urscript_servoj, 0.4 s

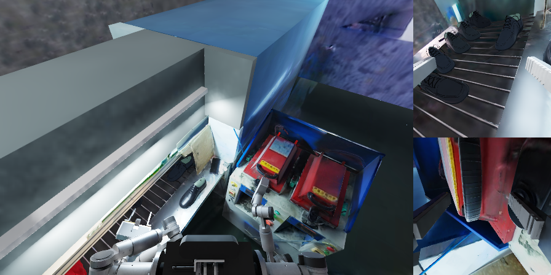R joints 114 -91 -102 -108 -34 75 124, 527 -369 229, 82 -41 -39, -33 23 -92, 62. L joints -125 -128 -38 -124 127 -110 -47, 331 401 174, 94 -1 -35, -12 -95 -29, 92. Camera -52 8 1267, 68 0 -73, 0 -100 0
servoj([1.9957, -1.5908, -1.7728, -1.8823, -0.5903, 1.3115, 2.1580]) # right
rq_move(84) # right
servoj([-2.1880, -2.2343, -0.6663, -2.1712, 2.2191, -1.9132, -0.8123]) # left
rq_move(0) # left

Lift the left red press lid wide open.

servoj([1.9397, -1.5430, -1.8323, -1.8524, -0.6711, 1.1706, 2.2831]) # right
rq_move(87) # right
